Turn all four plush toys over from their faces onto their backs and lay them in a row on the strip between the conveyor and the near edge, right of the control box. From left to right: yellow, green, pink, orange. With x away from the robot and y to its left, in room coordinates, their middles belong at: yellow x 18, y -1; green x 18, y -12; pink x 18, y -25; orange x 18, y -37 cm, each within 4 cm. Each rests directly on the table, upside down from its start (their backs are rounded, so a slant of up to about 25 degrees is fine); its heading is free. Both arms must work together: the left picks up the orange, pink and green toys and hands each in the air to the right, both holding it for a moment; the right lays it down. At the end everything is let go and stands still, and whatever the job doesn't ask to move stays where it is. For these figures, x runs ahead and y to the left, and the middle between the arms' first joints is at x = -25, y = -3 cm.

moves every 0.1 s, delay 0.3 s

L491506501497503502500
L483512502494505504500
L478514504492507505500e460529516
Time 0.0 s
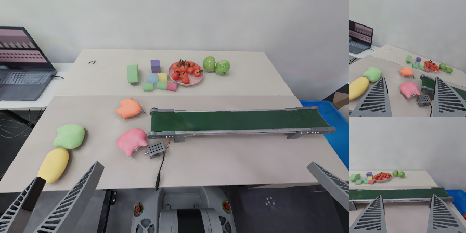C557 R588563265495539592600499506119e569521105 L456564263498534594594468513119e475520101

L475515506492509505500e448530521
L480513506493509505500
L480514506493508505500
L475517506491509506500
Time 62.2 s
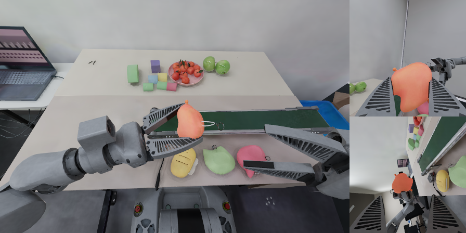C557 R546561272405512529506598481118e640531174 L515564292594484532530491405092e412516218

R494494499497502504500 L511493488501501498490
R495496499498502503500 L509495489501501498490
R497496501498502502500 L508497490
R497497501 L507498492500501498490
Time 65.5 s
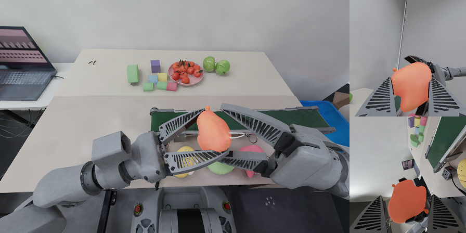C557 R524556279407503536492595470118e634539176 L526557284592473529527491404091e414522217

R494501501e493507499
R497499501
hold
hold
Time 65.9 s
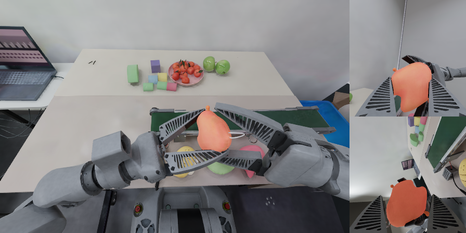C557 R522557280407503536492595470118e632541176 L526557284592473529527491404091e414522217

hold
R499500500501500500494
R498500500501500500494
R499499500500500500488
R499499500500500500488
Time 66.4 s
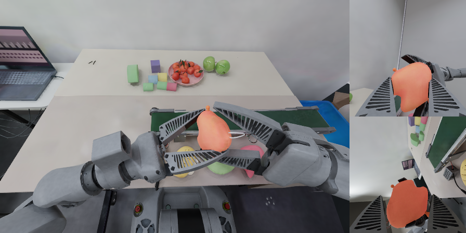C557 R521556280407503536492595470118e631542176 L526557284592473529527491404091e414522217

R499499500500500500488
R499499500500500500488
R499500500500500500488
R499500500500500500488
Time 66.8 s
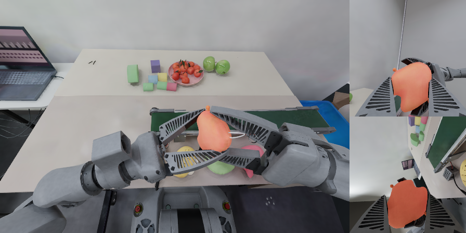C557 R521557280407503536492595471100e631542176 L526557284592473529527491404091e414522217

R500500500500500500488
R500500500500500500494
R500500500500500500494
R500500500500500500494
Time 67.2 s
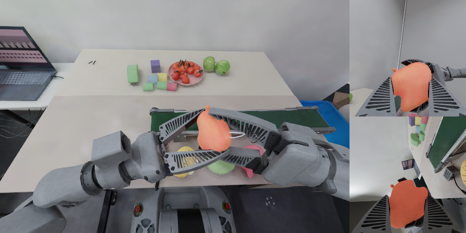C557 R520556280407503536492595471091e631542176 L526557284592473529527491404090e414522217

R500500500500500500504
hold
L499501500500500500530
R501500499 L499501499500500500530
R513501497500500499500 L492503497500500500527
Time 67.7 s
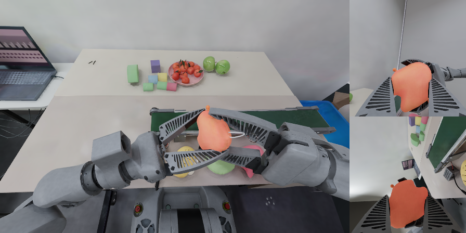C557 R520556280407503536492595471091e631542176 L526557284592473529527491404090e414522217

R524501494501500498500 L484504496500499500506
R531506492503498491500 L473508495
R534510491505496485500 L466510492
R522509493503496488500 L476508496
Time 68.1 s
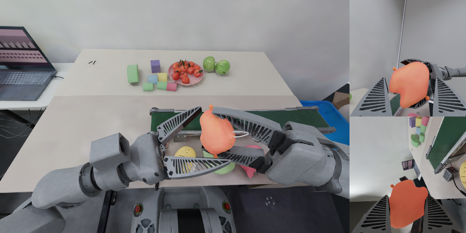C557 R523556280407504536493596472091e633540176 L525558282592472528527491404118e414522216

R520512492503496488500 L476508496
R527511495505496485500e510485502 L469508493
R520510496503497488500e504493500 L476508495
R521512494503496488500 L476508495e494503488
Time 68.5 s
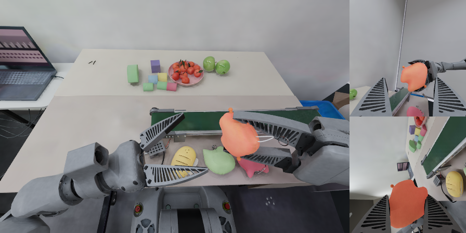C557 R534557279407516534508597478091e639532176 L515560279592472529527491404118e411521213

R530512496505495485500 L470508493e494503485
R523510497503497489500 L477514492
R523513496503497488500e500500499 L491509496
R531515496505496485500e499501500 L498502500
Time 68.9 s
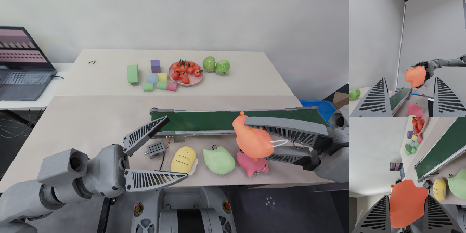C557 R544560279410530531527595486091e642528177 L505561277592471528527493404118e410522210

R523509497504497489500 L498501502
R523511497504497489500 L498501501
R531516497505496485500
R524512497503497489500
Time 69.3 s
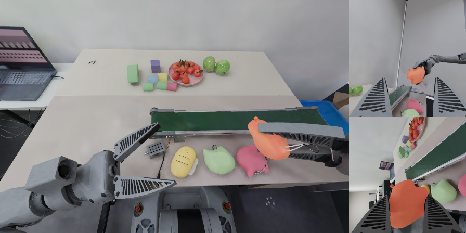C557 R554564279415543530544590494091e643525178 L501564275592472529528492404118e409523208

R525513497503497489500e500500502
R532517498505496485500e500500501
R525511499504497488500
R524511499504497489500
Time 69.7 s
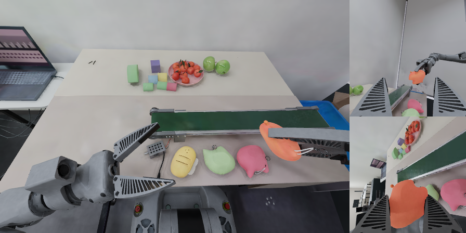C557 R564568279422554530558582502091e644523179 L501564275592473529528491404118e409523208

R530517498505496485500
R521512497503497489500
R521513497503496489500
R530519498505496485500
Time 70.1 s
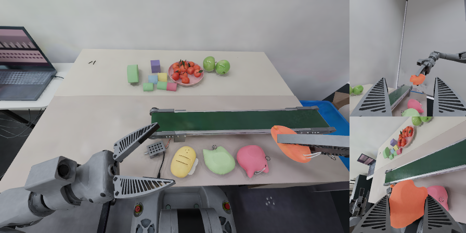C557 R575573280432566532572569511090e644523179 L501564275592473529528491404118e409523208

R519511499504497490500e504491493
R517512498504496489500e505488491
R527522497505496483500
R527524498506495482500
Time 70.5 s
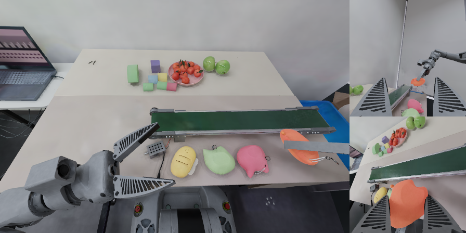C557 R585578281443575534582554518090e644524179 L501564275592473529528491404118e409523208

R525524498506495483500
R521524497506495483500e502495484 Le499502495
R519525496506495482500e503492483 Le499502495
R514532495504496485500 L501504497
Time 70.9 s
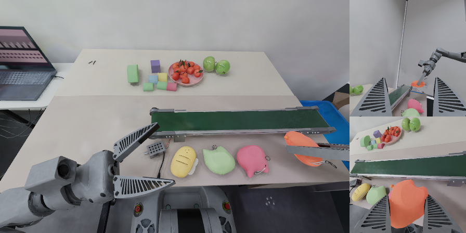C557 R595585282457582538590536526090e645522176 L501564275592473529528491404118e409523208

R511536495503497490500
R510531498502498493500
R504527497501499497500
R502522499
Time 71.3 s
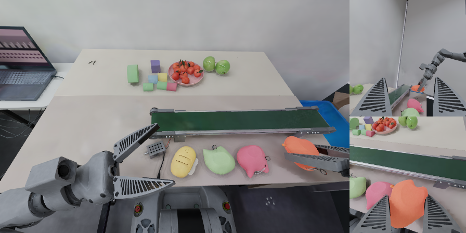C557 R603595282474586544593511534090e645521170 L500565275592473529528491404118e409523206

R501519498
R502513499e496509499
R502509500e495509500
R502508500
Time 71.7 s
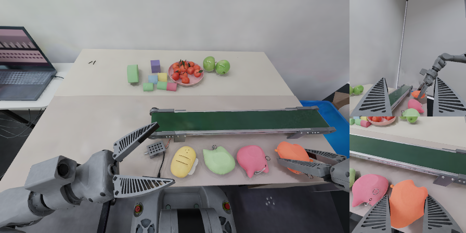C557 R605606282478586546593504536090e644523167 L500564276592473529528491404118e409523206

R502509499
R502507500
R502506501
R502505500
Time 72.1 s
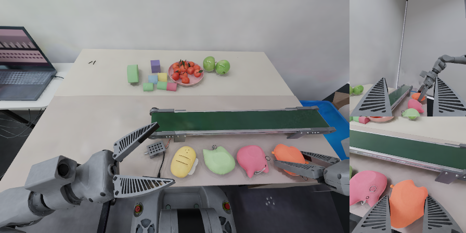C557 R605610282478586546593504536090e643525167 L500564276592473529528491404118e409523206

R502504500
R501506500
R501506500e497506501
R502502501e497506501
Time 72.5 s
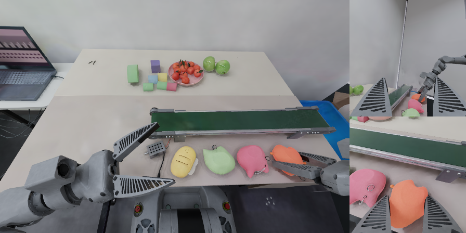C557 R605612282478586546593504536090e643526166 L500564276592473529528491404118e409523206

R502501499
R502502498
R502501498
R502501498
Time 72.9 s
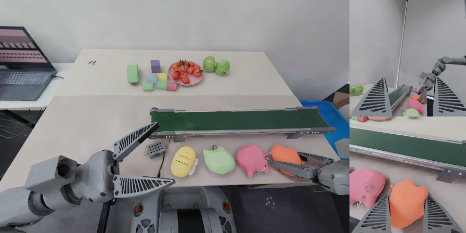C557 R605613282478586546593504536090e642527166 L500564276592473529528491404118e409523206

R502501499
hold
hold
R501500499499500500530
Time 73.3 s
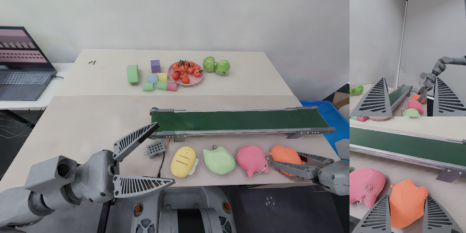C557 R605613282478586546593504536090e642527166 L500564276592473529528491404118e409523206

R501499499500500500530
R499498500500500500519
R498500499
R500490494
R502479489
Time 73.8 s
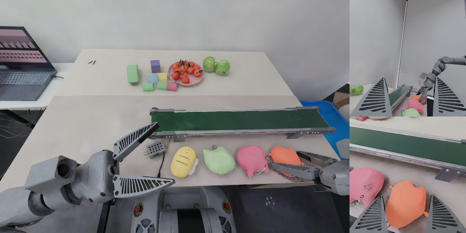C557 R606613282479586546593504536116e642527166 L500564276592473529528491404118e409523206

R501467481
R500458476
R499453480
R499452485
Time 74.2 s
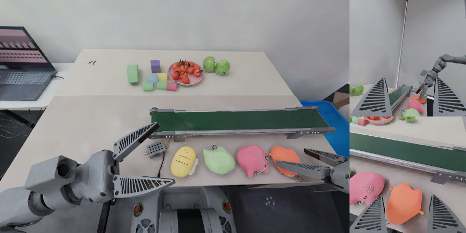C557 R608605281479586547593503535117e642526165 L500564276592473529528491404118e409523206

R499471493e508485503
R499491499e506488500
R498503497
hold
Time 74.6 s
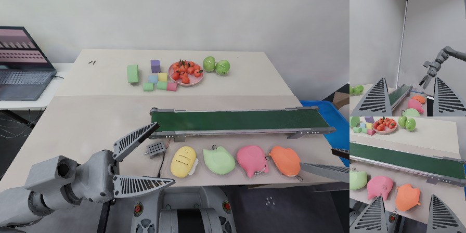C557 R609587276479586546593504535117e644523163 L500564276592473529528491404118e409523206

hold
hold
hold
hold
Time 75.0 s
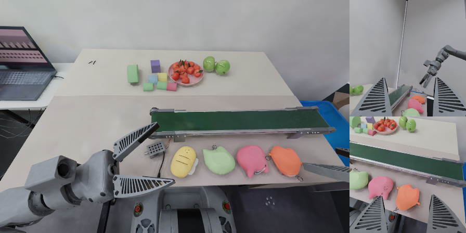C557 R608586275479587545593504536117e645520163 L500564276592473529528491404118e409523206

hold
hold
hold
hold
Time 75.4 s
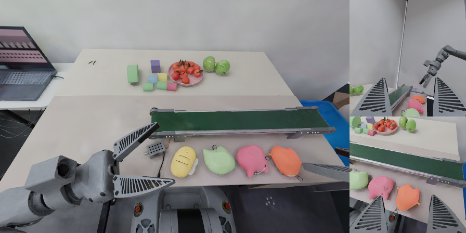C557 R608586275479587545593504536117e645520163 L500564276592473529528491404118e409523206

hold
hold
hold
hold
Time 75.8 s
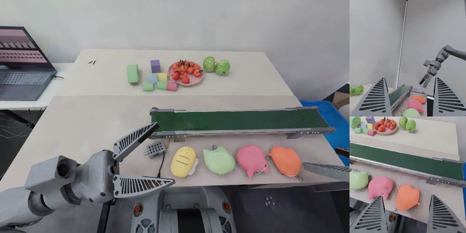C557 R608586275479587545593504536117e645520163 L500564276592473529528491404118e409523206

done
